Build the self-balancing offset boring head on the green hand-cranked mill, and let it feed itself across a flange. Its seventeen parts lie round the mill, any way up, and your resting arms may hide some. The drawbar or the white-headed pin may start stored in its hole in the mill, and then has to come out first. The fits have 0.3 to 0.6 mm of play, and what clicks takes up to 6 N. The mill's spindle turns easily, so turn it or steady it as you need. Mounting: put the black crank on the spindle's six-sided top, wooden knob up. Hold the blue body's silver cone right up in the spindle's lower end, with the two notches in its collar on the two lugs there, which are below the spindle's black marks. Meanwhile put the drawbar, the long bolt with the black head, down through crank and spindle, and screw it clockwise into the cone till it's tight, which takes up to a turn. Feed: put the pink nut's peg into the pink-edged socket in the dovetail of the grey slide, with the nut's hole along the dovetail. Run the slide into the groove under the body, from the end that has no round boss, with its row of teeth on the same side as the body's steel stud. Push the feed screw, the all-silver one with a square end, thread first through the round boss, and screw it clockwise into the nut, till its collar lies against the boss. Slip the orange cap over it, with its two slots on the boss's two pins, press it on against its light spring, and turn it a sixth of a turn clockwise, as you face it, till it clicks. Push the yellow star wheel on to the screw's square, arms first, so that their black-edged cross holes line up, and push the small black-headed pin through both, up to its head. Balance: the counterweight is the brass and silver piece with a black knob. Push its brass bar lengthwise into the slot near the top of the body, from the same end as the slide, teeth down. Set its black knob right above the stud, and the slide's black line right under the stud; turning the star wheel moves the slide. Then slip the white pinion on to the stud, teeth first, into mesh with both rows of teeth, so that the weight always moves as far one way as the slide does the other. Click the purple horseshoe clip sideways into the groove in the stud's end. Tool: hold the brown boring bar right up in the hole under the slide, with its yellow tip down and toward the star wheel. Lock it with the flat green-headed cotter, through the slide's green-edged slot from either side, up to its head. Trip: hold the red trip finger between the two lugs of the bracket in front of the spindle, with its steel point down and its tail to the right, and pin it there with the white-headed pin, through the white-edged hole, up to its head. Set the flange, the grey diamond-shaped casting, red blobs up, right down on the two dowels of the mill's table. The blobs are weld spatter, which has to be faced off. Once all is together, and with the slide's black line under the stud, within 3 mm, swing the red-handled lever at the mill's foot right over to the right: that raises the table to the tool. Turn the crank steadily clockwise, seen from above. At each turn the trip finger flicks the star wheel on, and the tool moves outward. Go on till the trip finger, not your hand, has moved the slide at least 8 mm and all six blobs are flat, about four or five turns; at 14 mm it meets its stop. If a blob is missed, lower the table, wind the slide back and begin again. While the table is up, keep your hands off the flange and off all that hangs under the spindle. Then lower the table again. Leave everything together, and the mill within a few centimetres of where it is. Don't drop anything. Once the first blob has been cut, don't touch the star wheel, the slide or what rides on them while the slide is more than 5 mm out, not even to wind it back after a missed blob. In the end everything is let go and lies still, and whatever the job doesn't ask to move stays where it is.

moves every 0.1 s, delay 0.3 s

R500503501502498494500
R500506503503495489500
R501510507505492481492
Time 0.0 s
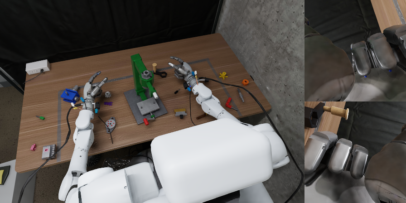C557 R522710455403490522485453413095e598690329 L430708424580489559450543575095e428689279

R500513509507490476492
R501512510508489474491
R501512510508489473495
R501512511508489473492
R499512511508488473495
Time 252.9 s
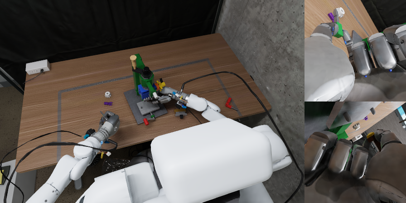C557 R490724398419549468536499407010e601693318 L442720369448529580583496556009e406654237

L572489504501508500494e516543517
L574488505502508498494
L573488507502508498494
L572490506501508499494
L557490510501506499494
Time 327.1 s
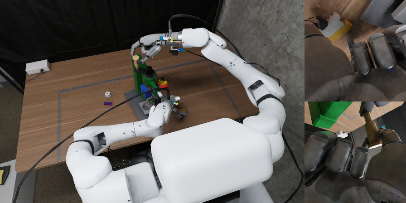C557 R479653404448576461560500420018e607654359 L532740388517598490490512599066e436673317

R500500501500500500494
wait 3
L497503502
L495506504501501501500
L494506503
L497506501
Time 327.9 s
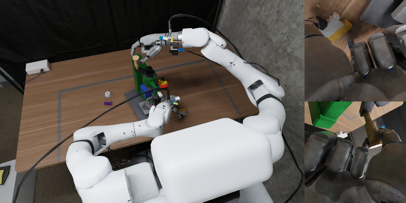C557 R479653404449576461560500420018e607654359 L532740388517598490490512599066e436673317

L498507500
L498507499
L499509498
L500509499
L500508498
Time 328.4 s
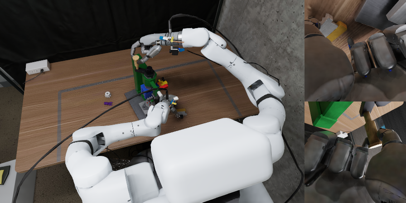C557 R479653404449576461560500420018e607654359 L530742390516598491491510599066e435673316

L501504498
L502501498
L502501498
L502501498
L501501498
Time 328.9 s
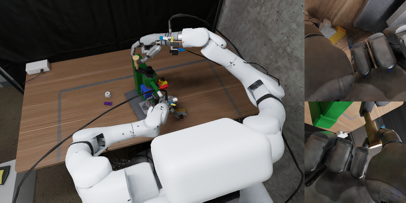C557 R479653404449576461560500420018e607654359 L530745390516598491491511599066e435674315

L501501498
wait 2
L501500499500500500460
L501500499500500500460
L501500499500500500460
L501500499500500500463
L501500499500500500463
L501500499500500500463
hold
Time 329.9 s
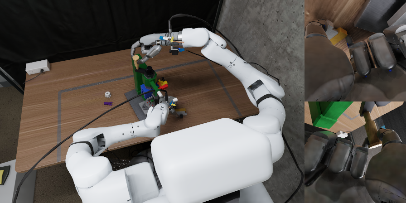C557 R479653404449576461560500420018e607654359 L530745390516598491490511599041e435674315

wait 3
L503492496
L505485494
L510483483
L512485474
L511493476
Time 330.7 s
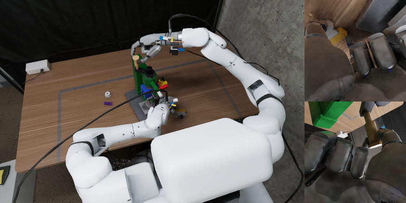C557 R479653404449576461560500420018e607654359 L530743388515598490490512599041e435674315

L510496475
L507495471
L508496474e503510491
L494495478500500499490e491508485
L477493481500497499490
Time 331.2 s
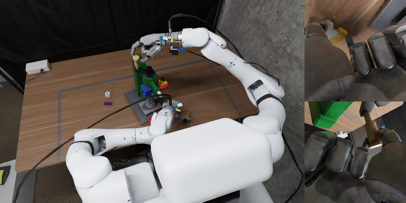C557 R479653404449576461560500420018e607654359 L534739377515598492489510599041e435675314

L471492482500497500490
R500500500 L471492484501498500490
R501501501 L467490488e472499472
R501501502 L463490490502497500490e471499466
R501501502 L476495492
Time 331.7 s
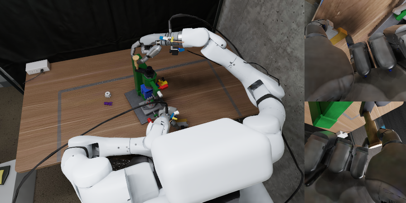C557 R479653404449576461560500420018e607654359 L526736366516598492488510599041e428676307

R501501503 L478493493500498499490
R502501503 L471487495501498500490
R502501504 L463484496502496500490e475491467
R501501503 L476488498502497500490e485497472
R501501503 L477489498
